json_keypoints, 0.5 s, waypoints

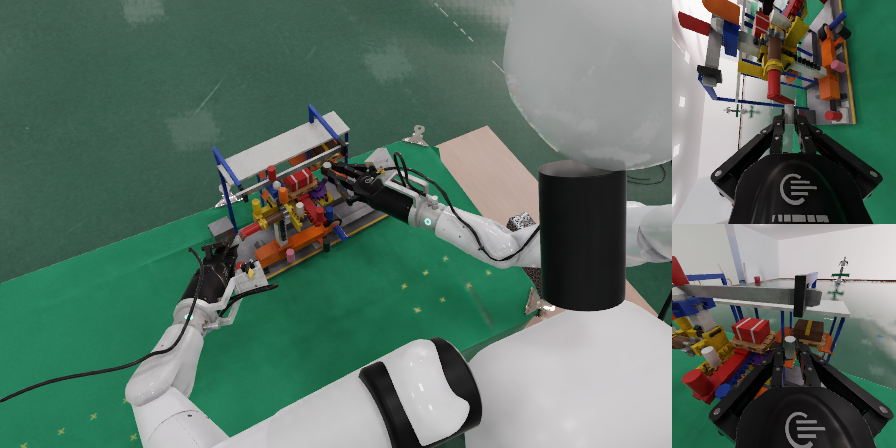R 631 16 214, 88 45 -17, 45 -89 0, 18. L 560 271 183, 78 -48 -41, -49 -6 -87, 16. Camera -133 351 1196, 52 -24 -82, -42 -91 0
{"right": {"points": [526.1, -37.2, 234.9, 623.0, 33.1, 214.1, 640.0, -0.6, 214.2]}, "left": {"points": [466.9, 328.6, 231.8, 551.2, 269.9, 167.3, 568.7, 272.0, 198.1]}}

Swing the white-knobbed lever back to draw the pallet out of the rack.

{"right": {"points": [534.8, -28.0, 233.9, 633.0, 39.6, 213.2, 647.2, 11.9, 213.4]}, "left": {"points": [466.5, 328.9, 231.1, 554.8, 270.5, 173.9, 564.6, 271.7, 191.3]}}
